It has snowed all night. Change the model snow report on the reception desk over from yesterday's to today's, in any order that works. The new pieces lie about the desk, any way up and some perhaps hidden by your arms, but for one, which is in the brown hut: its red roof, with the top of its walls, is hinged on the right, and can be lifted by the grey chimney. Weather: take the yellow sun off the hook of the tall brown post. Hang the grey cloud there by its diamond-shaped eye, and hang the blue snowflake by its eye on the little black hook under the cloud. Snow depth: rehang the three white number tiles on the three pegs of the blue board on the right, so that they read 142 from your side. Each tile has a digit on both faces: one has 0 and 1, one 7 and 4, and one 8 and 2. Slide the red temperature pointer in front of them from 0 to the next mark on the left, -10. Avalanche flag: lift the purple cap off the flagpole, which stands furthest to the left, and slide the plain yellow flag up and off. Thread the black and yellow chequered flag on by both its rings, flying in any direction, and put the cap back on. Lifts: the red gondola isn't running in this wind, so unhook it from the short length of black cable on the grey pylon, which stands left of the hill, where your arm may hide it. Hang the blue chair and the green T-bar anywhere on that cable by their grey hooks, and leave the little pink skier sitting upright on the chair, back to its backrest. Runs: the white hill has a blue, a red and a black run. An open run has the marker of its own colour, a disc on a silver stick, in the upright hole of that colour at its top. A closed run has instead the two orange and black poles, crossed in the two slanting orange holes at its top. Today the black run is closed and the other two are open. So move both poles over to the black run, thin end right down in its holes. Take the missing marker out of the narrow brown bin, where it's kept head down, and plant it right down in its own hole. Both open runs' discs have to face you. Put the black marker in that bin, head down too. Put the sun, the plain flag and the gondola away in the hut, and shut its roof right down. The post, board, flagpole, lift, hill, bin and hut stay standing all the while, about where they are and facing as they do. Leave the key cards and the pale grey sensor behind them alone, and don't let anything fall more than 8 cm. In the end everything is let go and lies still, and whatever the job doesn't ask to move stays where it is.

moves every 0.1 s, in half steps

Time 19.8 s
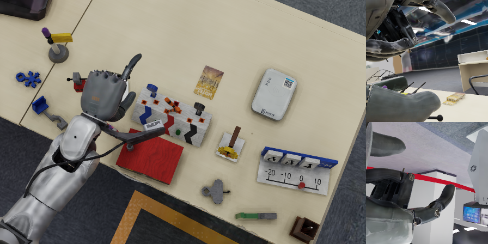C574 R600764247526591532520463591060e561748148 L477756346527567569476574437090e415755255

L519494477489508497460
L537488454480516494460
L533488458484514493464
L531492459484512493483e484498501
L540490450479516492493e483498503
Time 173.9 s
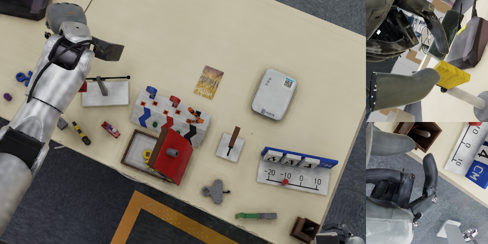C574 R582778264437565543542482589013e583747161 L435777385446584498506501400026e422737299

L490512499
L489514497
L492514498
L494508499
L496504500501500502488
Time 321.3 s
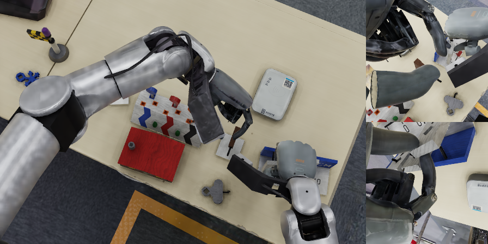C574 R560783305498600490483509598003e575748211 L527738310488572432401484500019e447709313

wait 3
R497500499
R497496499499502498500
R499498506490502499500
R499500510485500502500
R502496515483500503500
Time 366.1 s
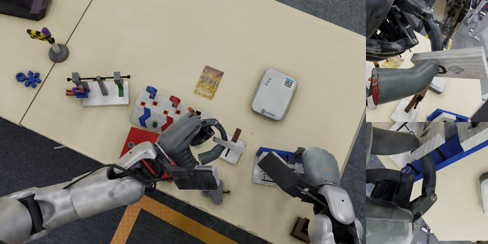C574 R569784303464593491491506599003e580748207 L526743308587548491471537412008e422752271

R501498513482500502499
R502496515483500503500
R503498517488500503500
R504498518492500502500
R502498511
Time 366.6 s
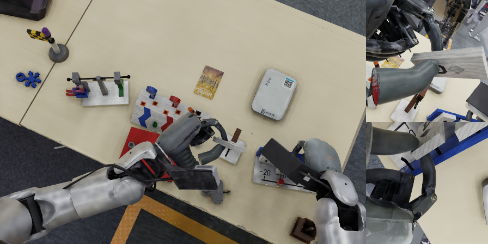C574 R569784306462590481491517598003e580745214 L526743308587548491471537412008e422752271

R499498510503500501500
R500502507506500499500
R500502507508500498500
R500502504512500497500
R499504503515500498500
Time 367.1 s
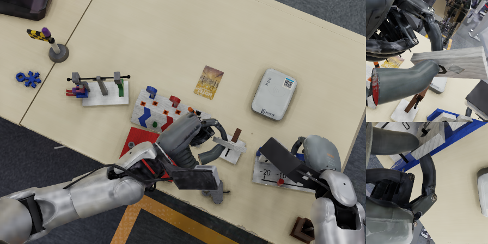C574 R569784309464592489491509599003e579745214 L526743308587548491471537412008e422752271

R500504500518500498500
R500504500518500498500
R501508497517500497500
R500512496517500497500
R500510496509500499500
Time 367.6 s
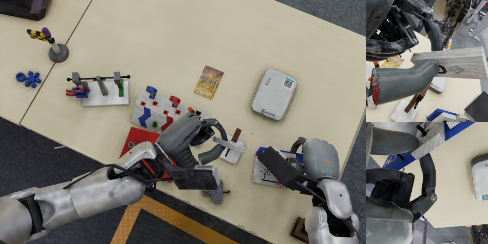C574 R569784309466594504491493599003e578747211 L526743308587548491471537412008e422752271

R501508494
R501502497
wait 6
R500500500500500500514
R500500500500500500512
R500500500500500500506
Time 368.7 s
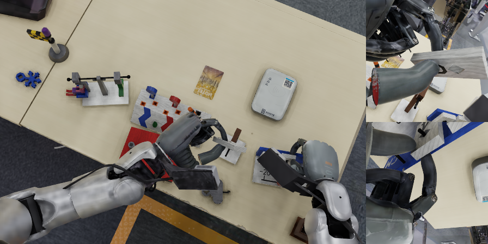C574 R569785309466594504490493599009e578747211 L526743308587548491471537412008e422752271

hold
hold
hold
R500500496500500500508
R498500492500500500508
R505486492500500500505
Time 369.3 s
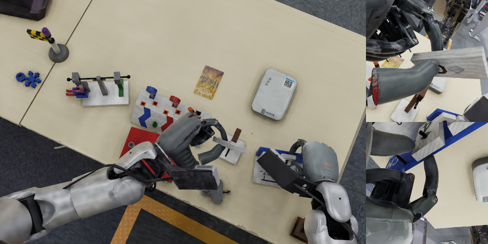C574 R569784308466594504490492599015e579747210 L526743308587548491471537412008e422752271

R511472495
R516464499
R516464499
R512476500
R506492501
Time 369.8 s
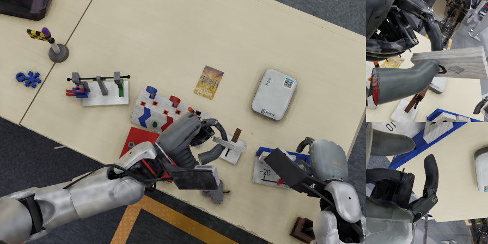C574 R572778307466594504490492599015e582747208 L526743308587548491471537412008e422752271

hold
hold
R498484489507492493507
R494470478518482487507
R494466471522478482500
R496470467519480481500
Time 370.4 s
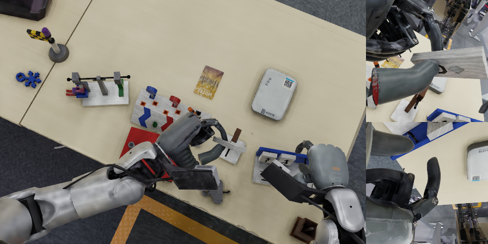C574 R570771304474596512477482596020e585746203 L526743308587548491471537412008e422752271

R494468468520480483500
R493468469520478483500
R486466473520478483500
R482464478520478483500
R475464482520478483500
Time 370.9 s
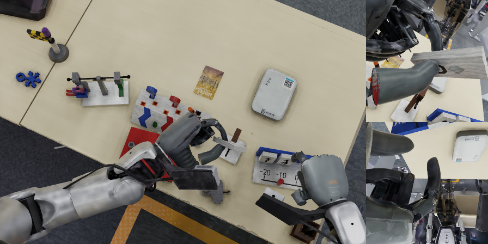C574 R565762297485595526455470584020e591745197 L526743308587548491471537412008e422752271

R473460484522478482500
R473458484522478482500
R473458484520478483500
R473458484521478485500 L498492497498512508496
R473458484523478484500 L499484494498524515496
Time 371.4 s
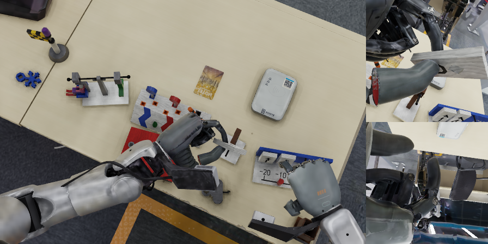C574 R558752293492591542435464566020e595742195 L526743307585551484463534414008e421752274

R473458484522478482500 L496476498501528516496
R472458485522478482500 L496476498499528517496e491482543
R473456486522478482500 L496476500499528517496e497482542
R472456485523478484500 L496474500498528515496
R472456485523478484500 L496476500499528517496
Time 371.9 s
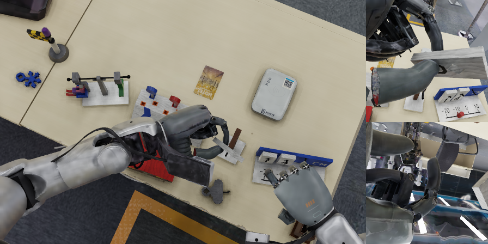C574 R550741289495582558418464544021e598739196 L525738305568563461436524427008e420746285

R472458485520478483500 L497476499499526517496
R473456486522478482500 L497476499499526517496
R473456486523478484500 L497476499499528517496
R470456486523478484500 L498478501499528517496
R468456487522478482500e525466525 L499478503499528517496
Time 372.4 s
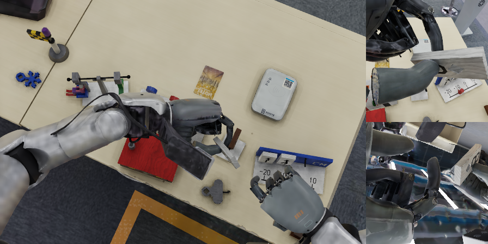C574 R542732284494571571406472520021e601736200 L524733303544570444416510446008e423738298

R460454489523478484500e524460535 L498478501500528519496
R463444497524480483500 L497478499500528519496
R456446497524478483500 L499478498499526517496
R451450497523478484500 L502480499501524516496e521440546
R467466499515486491500e513458537 L503486501501516509496e510450539
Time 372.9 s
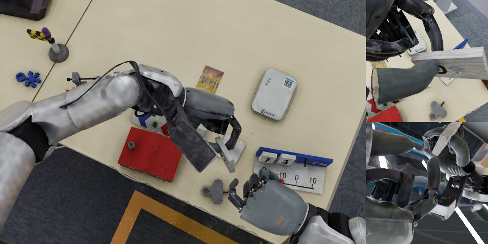C574 R531721283489558581401484498021e603729209 L524728301519574435405496468008e429726308

R471472499512488493500e518452533 L499492503501514509496
R483466503514490489500 L497494499499514510496
R479468501513490490500 L502488499499514510496
R477478498510490494500 L502490499500512507496e509458523
R485486498507494496500e507470519 L502494499500506504496e501462521
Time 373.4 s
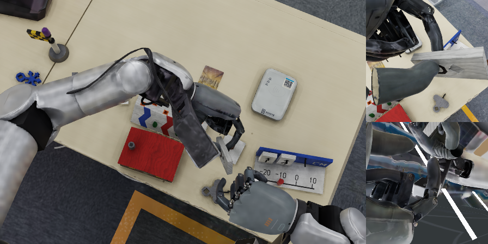C574 R526716282485552584401491489021e605722216 L524726300506574433403489479008e432718313

R493494500e512470512 L498492504501510509496
R502488503 L497490499498518513496
L502486499499518510496
L503492498499510506496
L502492499499508506496e510462513
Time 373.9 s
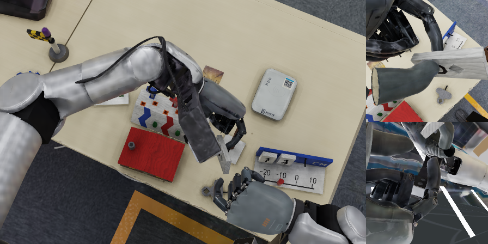C574 R526715283485551585401492488021e606718217 L523724300492573432402481492008e436710316

L501492497498512508496e514452515
L499490503502514511496
L500490500501514509496
L502492499500508504496
hold
